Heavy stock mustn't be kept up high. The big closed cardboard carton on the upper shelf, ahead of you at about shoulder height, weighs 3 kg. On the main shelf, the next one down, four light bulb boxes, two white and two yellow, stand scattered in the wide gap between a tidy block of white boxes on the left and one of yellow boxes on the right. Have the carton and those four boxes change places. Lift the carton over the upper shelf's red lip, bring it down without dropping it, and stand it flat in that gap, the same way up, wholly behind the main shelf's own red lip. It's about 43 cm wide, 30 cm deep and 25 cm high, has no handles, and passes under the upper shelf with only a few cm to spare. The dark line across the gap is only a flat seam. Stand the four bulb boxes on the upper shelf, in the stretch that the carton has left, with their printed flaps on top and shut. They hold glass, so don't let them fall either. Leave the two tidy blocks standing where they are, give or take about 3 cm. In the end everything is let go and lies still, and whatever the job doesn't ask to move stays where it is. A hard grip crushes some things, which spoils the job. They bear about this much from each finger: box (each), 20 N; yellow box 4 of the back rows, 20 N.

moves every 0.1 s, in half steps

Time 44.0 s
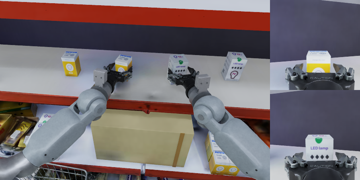C539 R550623442485509598599501515089e618649304 L490624448533508594594500467083e403648319

R510486423e545484449 L474494437
R509482443 L459488444500498500500e448492463
R506478466500502500500 L447484455498496500500e450484463
R535474488500506500500 L425478478498492502500
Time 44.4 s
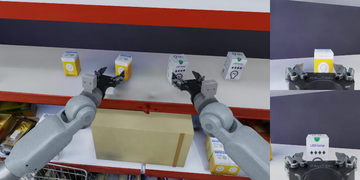C539 R553621432486510598599500514089e623646297 L480622438531509595595499469083e393647312

R554470499500506500500 L412472497498490502500
R595470507498510500500 L396468508498486500500
R613468510500512500500 L392468510498486500500
R633466513500514500500 L388470510496486500500
